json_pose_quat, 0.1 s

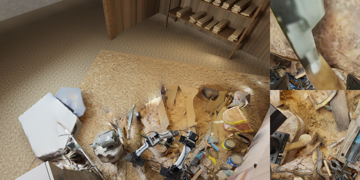R 275 -240 329, 47 -1 -88, -1 -100 0, 98. L 276 -112 40, -22 -16 -96, 95 -27 -17, 62. Camera -429 22 1846, 57 23 -79, 37 -93 0
{"right": {"position": [0.275, -0.240, 0.329], "rotation": [0.003, 0.970, -0.007, 0.242], "gripper": 0.098}, "left": {"position": [0.276, -0.112, 0.040], "rotation": [0.004, -0.787, -0.602, 0.135], "gripper": 0.062}}

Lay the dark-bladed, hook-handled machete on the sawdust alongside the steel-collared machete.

{"left": {"position": [0.278, -0.117, 0.033], "rotation": [-0.007, -0.787, -0.603, 0.132]}}
